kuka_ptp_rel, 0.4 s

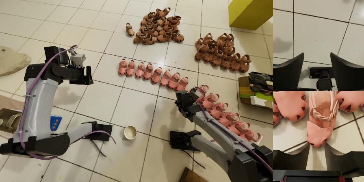R joints 22 71 28 -20 34 49, 246 -292 34, 55 -39 -74, -58 -81 -1, 38. L joints 10 78 82 -68 5 9, 278 350 228, 45 0 -89, -1 -100 0, 68. Camera 57 4 728, 34 7 -94, 9 -100 -4

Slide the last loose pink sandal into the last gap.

R: PTP_REL {A1 -2.27, A2 0.93, A3 -0.27, A4 2.58, A5 -1.10, A6 -2.74}
L: GRIP(68.8)
